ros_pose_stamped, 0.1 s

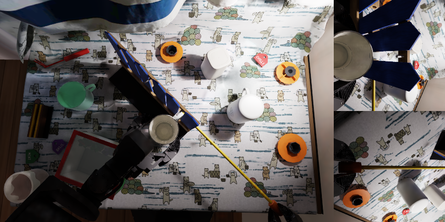R -19 -270 114, 67 4 -74, 61 -60 52, 20. L 191 37 136, 53 -53 -67, -70 -71 1, 80. Camera 157 24 691, 15 2 -99, 2 -100 -1
right_pose: {position: {x: -0.0189, y: -0.2697, z: 0.1142}, orientation: {x: 0.833, y: 0.422, z: 0.329, w: 0.143}}
right_gripper: {position: 0.0201}
left_pose: {position: {x: 0.1912, y: 0.0369, z: 0.1363}, orientation: {x: 0.844, y: -0.346, z: 0.377, w: 0.159}}
left_gripper: {position: 0.0804}

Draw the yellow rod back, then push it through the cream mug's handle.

right_pose: {position: {x: -0.0250, y: -0.2753, z: 0.1134}, orientation: {x: 0.828, y: 0.424, z: 0.332, w: 0.154}}
right_gripper: {position: 0.0155}
left_pose: {position: {x: 0.1913, y: 0.0370, z: 0.1366}, orientation: {x: 0.844, y: -0.346, z: 0.377, w: 0.159}}
left_gripper: {position: 0.0396}
